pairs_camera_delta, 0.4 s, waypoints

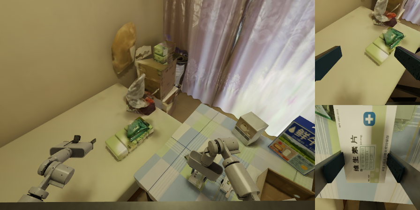R 229 396 838, 1 70 71, 80 42 -43, 64. L -419 206 872, -1 -8 100, 100 3 1, 94. Base. Camera 949, 0 -71 -71

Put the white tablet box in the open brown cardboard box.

R: position x=+112 y=-26 z=-30 rotation rx=-4.6 ry=+2.5 rz=-1.0 grip=-3 | L: rotation rx=+0.1 ry=+0.0 rz=+0.1 | base forward=+0 left=+0 turn_left=+0.1
